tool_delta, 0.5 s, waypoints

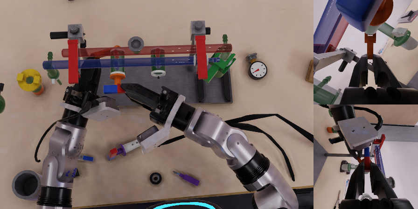R -55 743 249, -89 -1 46, 0 -100 -2, 11. L -123 771 315, 30 -20 93, 50 86 3, 11. Camera 927, 0 96 28, 100 0 0

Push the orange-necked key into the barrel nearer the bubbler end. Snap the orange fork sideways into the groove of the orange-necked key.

R496501501500499501489 L509499503501501500489
